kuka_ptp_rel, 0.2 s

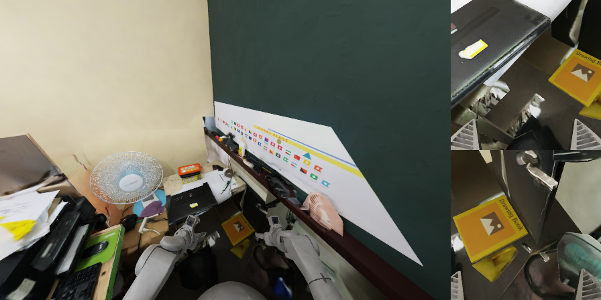R joints -67 -1 -1 -102 1 -55 0, 450 -223 -24, 51 1 -86, 2 -100 0, 119. L joints 76 14 11 -126 6 60 -4, 433 192 71, 60 -5 -80, -31 -94 -17, 101. Base. Camera 51 23 820, 86 -1 -51, -2 -100 -1

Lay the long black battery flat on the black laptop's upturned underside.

R: GRIP(118.9)
L: PTP_REL {A1 0.06, A2 9.71, A3 6.60, A4 -9.85, A5 4.03, A6 4.79, A7 -2.80}
L: GRIP(86.5)
